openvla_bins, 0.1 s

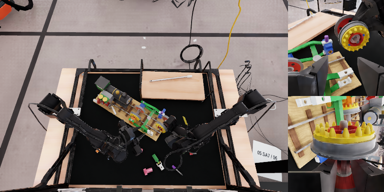R 114 151 919, -61 -27 74, -40 -70 -59, 16. L -14 177 872, 79 -33 51, 54 78 -33, 35. Camera 1043, -1 -41 -91

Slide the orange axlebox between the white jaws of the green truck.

127 129 130 129 128 125 0 124 130 128 126 126 127 108
